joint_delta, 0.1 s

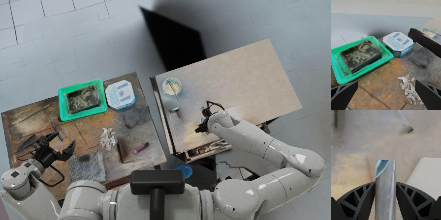R joints -41 -24 4 -112 98 43 -35, 348 -214 38, 25 12 -96, 41 -91 -1, 25. L joints 121 -80 -152 -120 1 29 -83, 260 404 196, 75 -34 -57, -38 -92 4, 90. Camera 39 -23 1246, 31 1 -95, 0 -100 -1

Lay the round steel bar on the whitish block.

R516541506547454515594475
